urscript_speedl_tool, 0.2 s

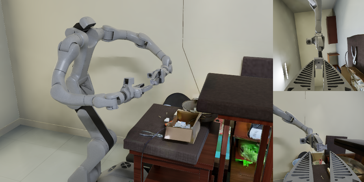R 66 568 1651, 60 2 80, 80 -9 -60, 57. L 111 559 1710, -34 -1 -94, 10 99 -5, 26. Camera 823, 0 34 94, 100 0 0

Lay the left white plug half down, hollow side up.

speedl(in_tool([0.004, 0.008, 0.080, 0.02, -0.01, -0.02]), a=5) # right
rq_move(132) # right
speedl(in_tool([-0.003, -0.008, 0.007, 0.04, 0.04, 0.01]), a=5) # left
rq_move(206) # left
